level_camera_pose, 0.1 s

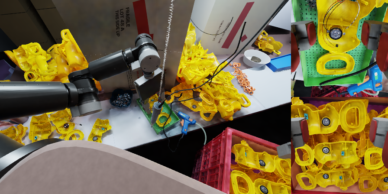R 518 462 79, 0 100 0, 93 1 -37, 106. L 50 644 400, 14 99 1, 82 -12 55, 82. Base. Head 22 54. Camera 691, -1 81 59, 100 1 0
R630616270500600500593501463106 L513661350514599501582488555082 B500500500 E500500

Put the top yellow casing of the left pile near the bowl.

L511654350514599501582488556083
